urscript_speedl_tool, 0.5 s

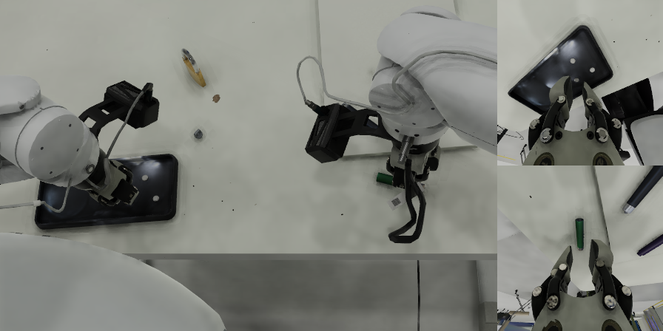R 66 826 406, -1 100 1, 36 -1 93, 29. L -313 826 412, 10 98 14, 81 0 -58, 18. Camera 860, -15 87 46, 99 17 0

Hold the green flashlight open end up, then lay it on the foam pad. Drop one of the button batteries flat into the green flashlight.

speedl(in_tool([0.005, 0.002, 0.036, 0.00, 0.00, -0.01]), a=5) # right
rq_move(195) # right
speedl(in_tool([-0.006, -0.003, 0.032, 0.00, 0.00, 0.00]), a=5) # left
rq_move(219) # left
